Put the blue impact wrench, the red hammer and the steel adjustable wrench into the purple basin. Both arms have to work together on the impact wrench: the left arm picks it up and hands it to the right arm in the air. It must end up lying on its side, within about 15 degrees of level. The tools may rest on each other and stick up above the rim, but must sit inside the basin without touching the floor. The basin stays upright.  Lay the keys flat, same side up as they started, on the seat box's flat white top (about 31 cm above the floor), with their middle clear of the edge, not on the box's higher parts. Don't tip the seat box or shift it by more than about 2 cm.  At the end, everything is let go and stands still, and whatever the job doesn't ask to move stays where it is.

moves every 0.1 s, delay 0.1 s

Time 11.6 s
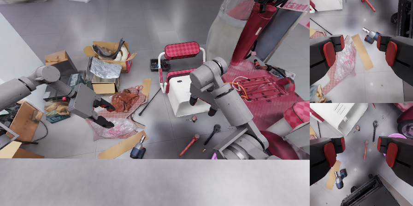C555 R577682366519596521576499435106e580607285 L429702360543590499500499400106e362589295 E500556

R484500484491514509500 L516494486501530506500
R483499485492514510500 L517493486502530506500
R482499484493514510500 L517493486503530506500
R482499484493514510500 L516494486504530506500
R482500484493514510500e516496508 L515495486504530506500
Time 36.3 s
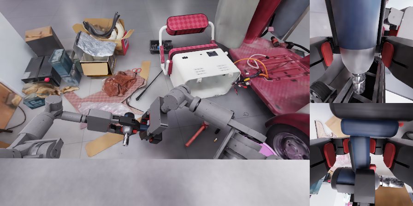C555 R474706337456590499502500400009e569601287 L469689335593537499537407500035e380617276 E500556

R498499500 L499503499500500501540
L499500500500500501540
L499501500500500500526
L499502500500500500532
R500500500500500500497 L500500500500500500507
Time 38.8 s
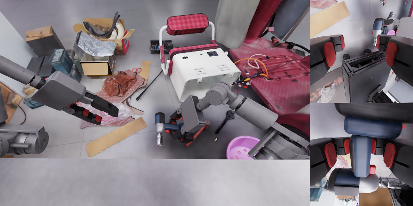C555 R527708339463593497508500400003e608606286 L434646331556583500583444500106e370606287 E500556

R566503492500494494497e529499492 L500497500
R565503491500493494497e526499491
R565503490500492494497
R565503488500492494497 Le488496497
R565503487501492494497 Le485495497
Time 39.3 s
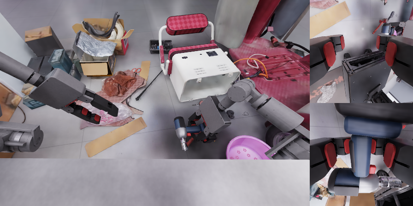C555 R560708336473596494521500402003e623605282 L434644331555584500584445500106e366603288 E500556

R565504485501492493497
R564505484501492493497
R564505483501492494497
R564504482501492494497e526498476
R565505480501493494497e525498473
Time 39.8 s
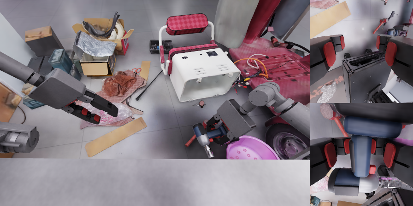C555 R593710330485599494535500406003e638602273 L434644331555584500584445500106e363602287 E500556

R564506479501493494497 Le491496498
R563506477501493494497 Le491496498
R563505477502493495497
R563506475502494496497
R562506474501494496497
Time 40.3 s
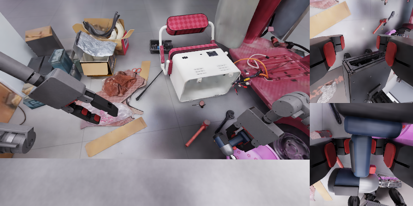C555 R626712320495600497547500412003e651598257 L434644331555584500584445500106e361601287 E500556

R561506472501495496497
R560506472501495496497
R555507472500497497497e514486471
R548506474e511488476
R533505480
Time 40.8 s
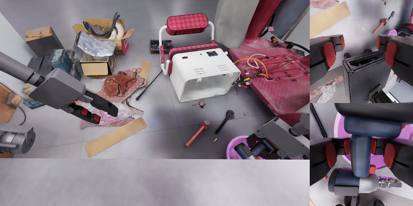C555 R656714308501600500554499416003e661591242 L434644331555584500584445500106e361601287 E500556

R522503486
R509502492
R501502495
R498501497
R498501497
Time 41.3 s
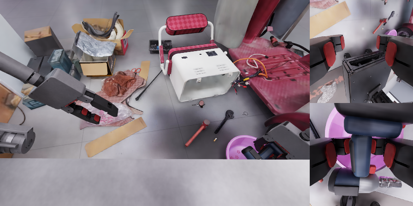C555 R665715304501600500554499416003e663588238 L434644331555584500584445500106e361601287 E500556

R498501496
R498501497
R499501498
hold
hold
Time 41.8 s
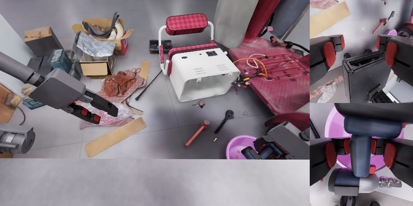C555 R664715304501600499554499416003e663588238 L434644331555584500584445500106e361601287 E500556

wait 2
R498508501
R497515503
R496530503500499500497
R497541504
R497550502500499501497
R498555501
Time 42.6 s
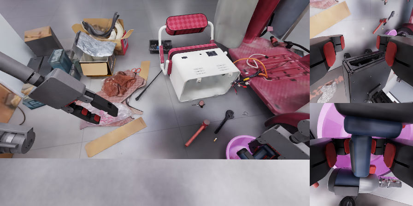C555 R663730305501600499554499416003e659595241 L434644331555584500584445500106e361601287 E500556

R497552502
R496547502
R498535501
R497523502
R498511502
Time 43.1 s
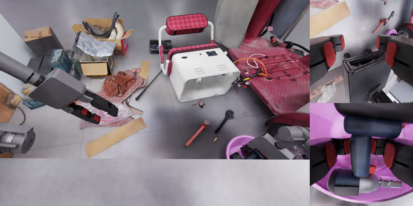C555 R663753305500600499555499416003e649605249 L434644331555584500584445500106e361601287 E500556

R499503501
hold
Re499503496
R500502500
R500504500
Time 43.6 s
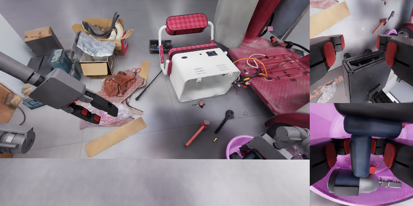C555 R663754305500600499555500416003e647606250 L434644331555584500584445500106e361601287 E500556

R499504499
R499503499e501499500
R500503500
R501502500
R500503500
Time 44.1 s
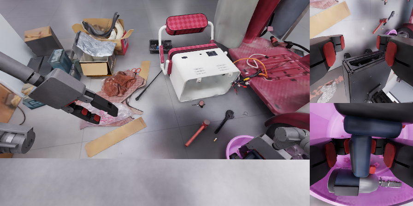C555 R663756305500600499555499416003e646607251 L434644331555584500584445500106e361601287 E500556

R499503500
R500504500
R500504500
R499504500
hold
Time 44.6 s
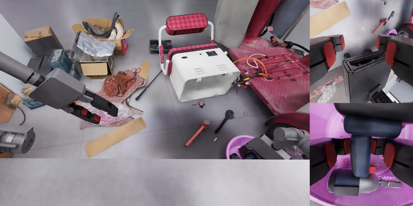C555 R663758305500600499555499416003e645607252 L434644331555584500584445500106e361601287 E500556

R500502500
R500503500
R500500500
R500500500
hold
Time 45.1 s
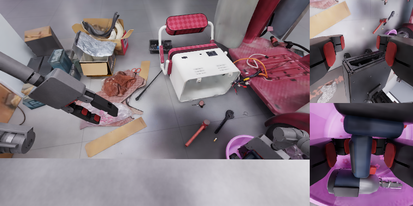C555 R663759305500600499555499416003e645608252 L434644331555584500584445500106e361601287 E500556

hold
hold
hold
R500499500500500500540
R500498500500500500540
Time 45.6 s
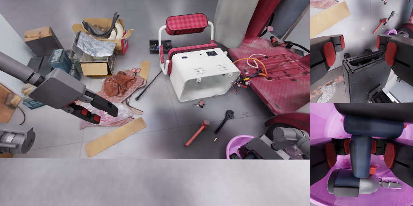C555 R663759305500600499555499416012e645608252 L434644331555584500584445500106e361601287 E500556

R500498500500500500540
R500498499500500500540
R500497499500500500540
R501497499500500500527
R501495499500500500514
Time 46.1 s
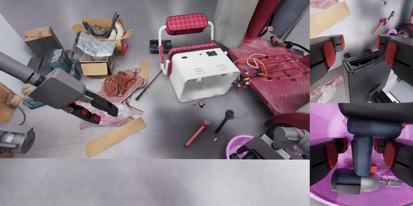C555 R663757306500600500555500416097e646607251 L434644331555584500584445500106e361601287 E500556

R500493499500500500505
R501486499
R501480499
R501465498
R501451498
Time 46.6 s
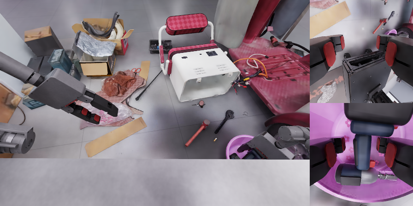C555 R662749306500600500555500416106e651603247 L434644331555584500584445500106e361601287 E500556

R503440495
R503435493
R503451484504504491500
R503468478509508483500e513479450
R501488475512509478500e497501456
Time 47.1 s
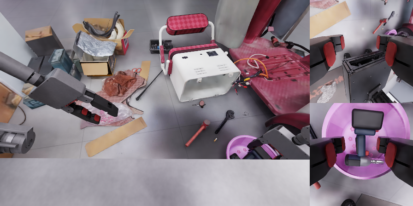C555 R663722303509600505551500414106e661592234 L434644331555584500584445500106e361601287 E500556

R503500480513511475500
R501506483512511473500
R499507485511511473500
R497509488510510475500
R496510491508509477500
